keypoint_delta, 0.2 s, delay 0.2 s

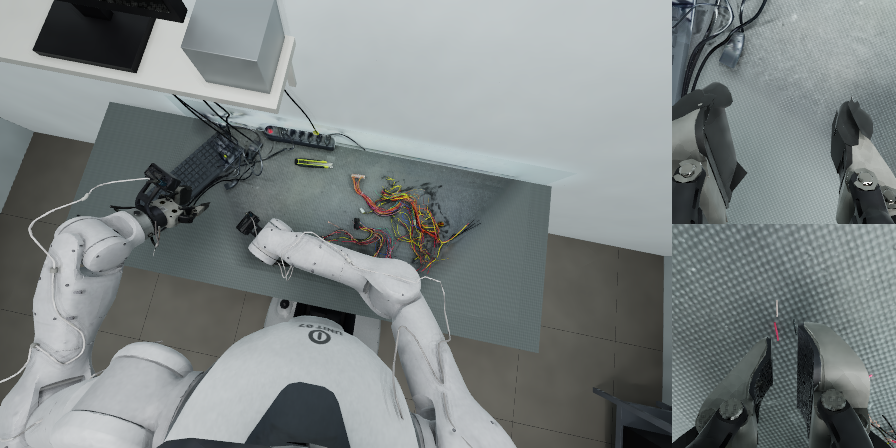R -202 848 72, -18 98 12, 59 1 81, 12. L -394 665 164, 38 74 55, 83 0 -56, 50. Camera 900, 0 99 14, 100 0 0

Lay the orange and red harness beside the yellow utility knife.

R583478547487497509506495520 L500500500497500503504500498
